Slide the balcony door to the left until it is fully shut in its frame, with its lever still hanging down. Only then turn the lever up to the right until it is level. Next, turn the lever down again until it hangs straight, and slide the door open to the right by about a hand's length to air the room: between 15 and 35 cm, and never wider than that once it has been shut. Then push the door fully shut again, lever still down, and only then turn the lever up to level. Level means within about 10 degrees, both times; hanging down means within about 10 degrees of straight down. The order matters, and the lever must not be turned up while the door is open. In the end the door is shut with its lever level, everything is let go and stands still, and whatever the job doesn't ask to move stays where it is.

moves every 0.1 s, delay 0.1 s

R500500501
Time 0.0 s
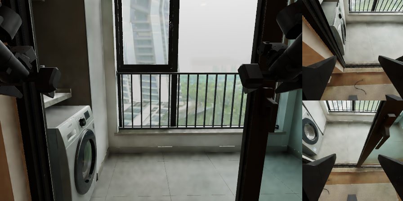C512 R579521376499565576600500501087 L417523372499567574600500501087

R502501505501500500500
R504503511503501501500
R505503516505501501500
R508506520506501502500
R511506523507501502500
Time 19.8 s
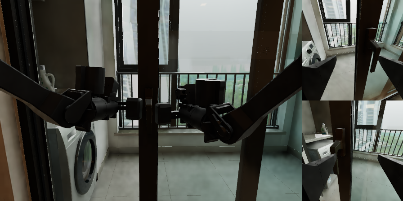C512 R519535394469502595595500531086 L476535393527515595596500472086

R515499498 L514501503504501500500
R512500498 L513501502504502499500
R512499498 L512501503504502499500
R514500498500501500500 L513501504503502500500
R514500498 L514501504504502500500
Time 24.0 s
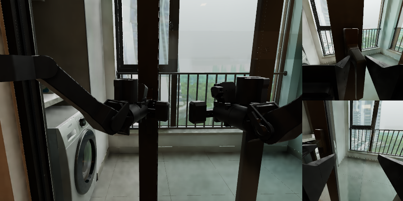C512 R542534393471502596596500529086 L497537407532505595595502468031

hold
L500500500500500500493
L500500500500500500493
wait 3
L500500500500500500489
L499499500500500500489
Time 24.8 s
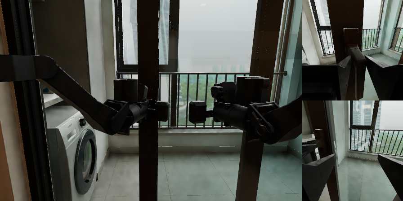C512 R542534393471502596596500529086 L497538407532505595595502468026

L497500500500500500491
L496500500500500500492
L493500500500499500492
L491501500500499500492
L488500500
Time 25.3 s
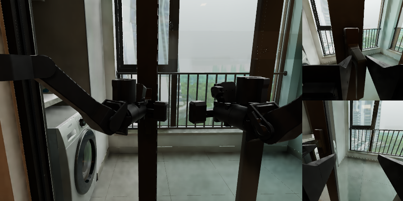C512 R542534393471502596596500529086 L495538407532505595595502468024

L487501500500499500490
L486502500499498500490
L484501500
L483500500500498501490
L483500500500498501504
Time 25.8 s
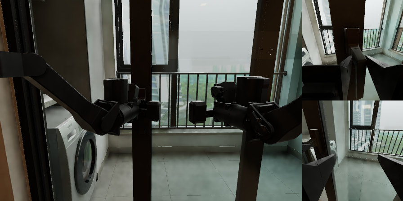C512 R542534393471502596596500529086 L488538407530505595595501470023

L484499500
L484500500
L484500500500498500500
L484499500
L488499501
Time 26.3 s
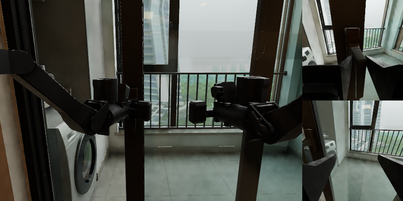C512 R542534393471502596596500529086 L481538407528506596596501472023

L488500500501499500500
L486499500
L485499500500498500500
L484499500
L483500500
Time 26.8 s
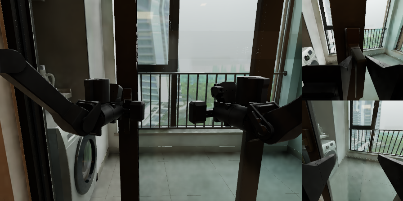C512 R542534393471502596596500529086 L475538407526506596596501474023

L483500500500498500500
L482499501
L483499501500498500500
L488499500
L487499501501498500500
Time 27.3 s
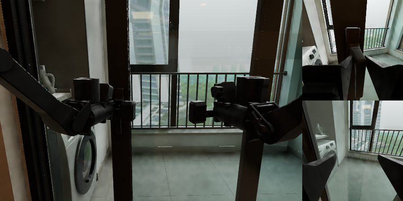C512 R542534393471502596596500529086 L467538406524506597597501476023

L486499501
L484499501500498500500
L483499501
L483499500
L482499500501498500500
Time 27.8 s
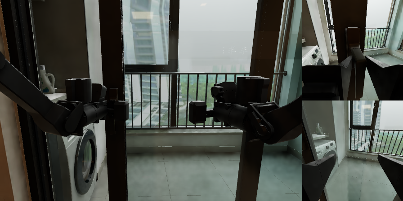C512 R542534393471502596596500529086 L461538406523506597597501477023

L481499501501497500500
L481499500500497500500
L486498501
L487499501
L485498501501498500500
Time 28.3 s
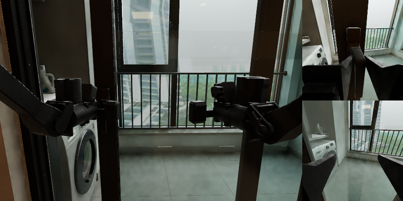C512 R542534393471502596596500529086 L453538406519506598598501480022

L484498501
L484498501500498500500
L482498500
L482498501501497500500
L482500501
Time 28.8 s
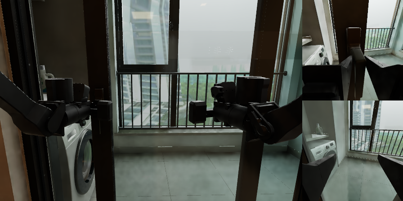C512 R542534393471502596596500529086 L448538406520506598598501480022

L480499501500497500500
L485498501
L485498501
L484498500501498499500
L483498501501498499500
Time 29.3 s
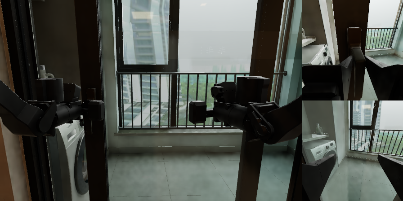C512 R542534393471502596596500529086 L440538406517506598599500483022

L483498501501497500500
L483499500
L482498501
L482499501500498500500
L482498500
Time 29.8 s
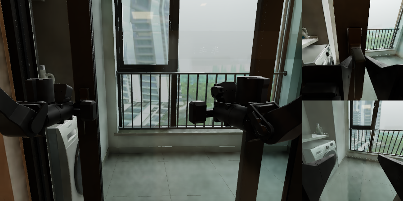C512 R542534393471502596596500529086 L433538405516506599599500484022

L485498501500497500500
L486498501501497500500
L484498501
L483497500501498500500
L484498500
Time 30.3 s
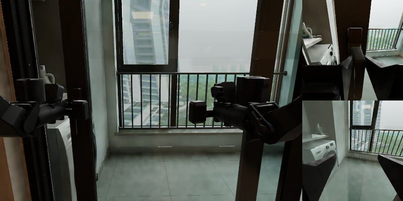C512 R542534393471502596596500529086 L426538405513506599599500487021

L483498501500498500500
L483499500
L482498500501497500500
L482498501501497500500
L486498500
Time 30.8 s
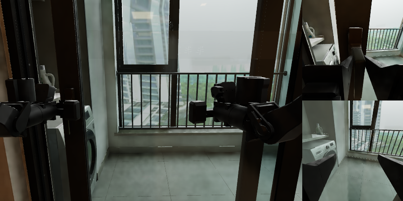C512 R542534393471502596596500529086 L419538405511506599599500489021

L486497500
L484498501500497500500
L484498501
L484497501
L483498501501498500500
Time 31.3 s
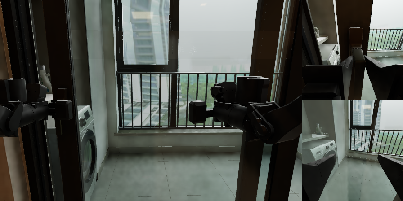C512 R542534393471502596596500529086 L412538405508506599600499492021

L482498501
L483498500
L481498500501497500500
L486498500
L486498500500498500490
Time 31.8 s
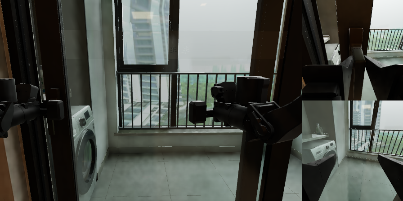C512 R542534393471502596596500529086 L405538405506505600600499494021

L484498501500498500490
L484498501
L484499500501498500491
L483498501501498500491
L484499501500498500492
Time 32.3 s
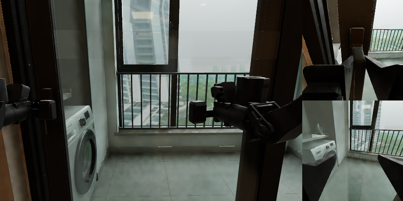C512 R542534393471502596596500529086 L398538405504505600600499496018

L484498501
L485497500501498500490
L486498501
L492499501
L493498500
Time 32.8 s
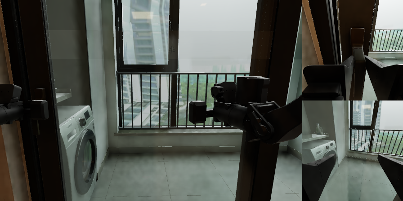C512 R542534393471502596596500529086 L391538405501505600600499499018

L492499500500498500490
L492499501
L493499501
L493498500
L494498501
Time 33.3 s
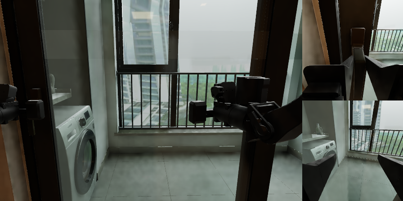C512 R542534393471502596596500529086 L388538404500505600600499500017

L494499501
L494499500
L494498500501499500490
L494498501
L494499501
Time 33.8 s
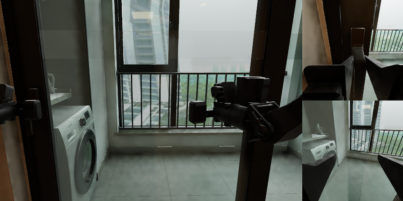C512 R542534393471502596596500529086 L386538404501505600600499499017

L494499500500498500490
L493498500
L493499501
L494498501
L493498500
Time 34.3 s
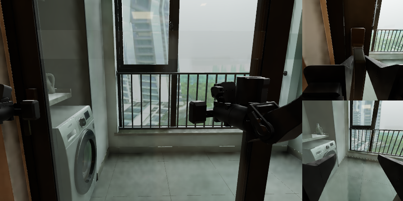C512 R542534393471502596596500529086 L385538404501505600600499499017

L492498500
L493498500
L494498500
L494498500
L494499500
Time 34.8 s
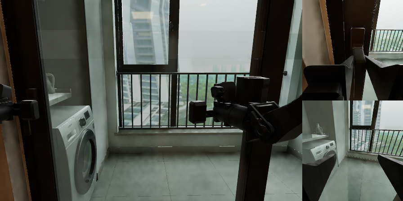C512 R542534393471502596596500529086 L385538404502505600600499498017

L494498500
L494498501
L494499501
L493498500
L494498500
L494497500
L494499500
L494498500
L494499500
L496498501500497496490
L497499501500497493490
L499498500501498492490
L500499500501499491490
L499499500500498494490
L498499500500499475490
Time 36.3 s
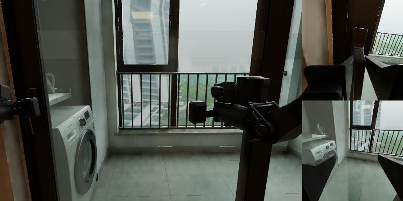C512 R542534393471502596596500529086 L385538404500505600599487501017

L498498501501499456490
L498498500501499444490
L497499500501499443490
L497499500501499444490
L498498500500499444490
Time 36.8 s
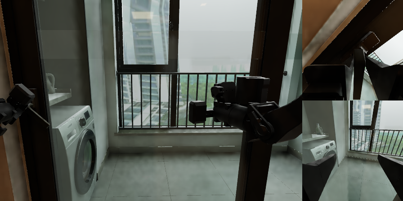C512 R542534393471502596596500529086 L385538405501505600553415504017

L497497501500499452490
L497498501501499459490
L496498500501498478490
L496498500501498493490
L496498500
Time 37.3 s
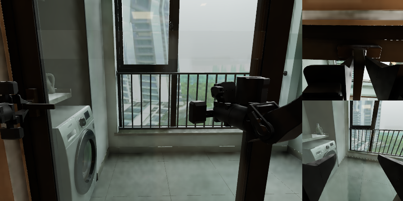C512 R542534393471502596596500529086 L386538405501505600500400505017

L496498500
L496498500
L496498500
L496499500
L496498500
L496498500
L496498500
L496498500
L497498500
L496499500
L496498501
L496498500
L496498500
L496498500
L496498500500499517490
L496498500500499534490
L496498500500498549490
L497498500500499555490
